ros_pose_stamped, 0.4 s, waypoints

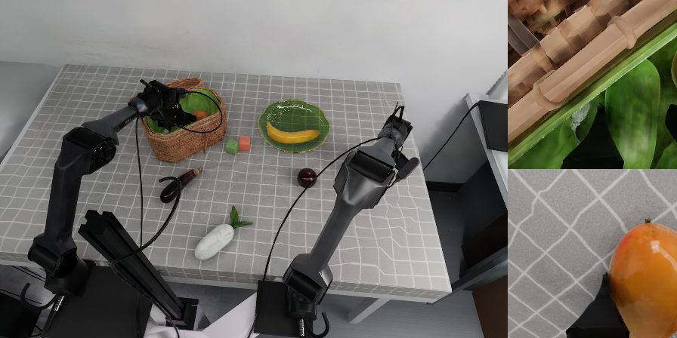R 385 -520 33, 6 -3 -100, -75 66 -7, 62. L 506 124 46, 30 1 -96, 1 -100 -1, 57. Camera -231 -202 897, 57 5 -82, 9 -100 0
right_pose: {position: {x: 0.3847, y: -0.5201, z: 0.0331}, orientation: {x: -0.411, y: 0.911, z: -0.027, w: 0.023}}
right_gripper: {position: 0.0618}
left_pose: {position: {x: 0.5055, y: 0.1237, z: 0.0459}, orientation: {x: -0.989, y: -0.003, z: -0.149, w: 0.005}}
left_gripper: {position: 0.0571}

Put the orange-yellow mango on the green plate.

right_pose: {position: {x: 0.3859, y: -0.5174, z: 0.0539}, orientation: {x: -0.414, y: 0.910, z: -0.033, w: 0.025}}
right_gripper: {position: 0.0208}
left_pose: {position: {x: 0.5010, y: 0.1238, z: 0.0672}, orientation: {x: -0.988, y: 0.000, z: -0.157, w: 0.001}}
left_gripper: {position: 0.0573}
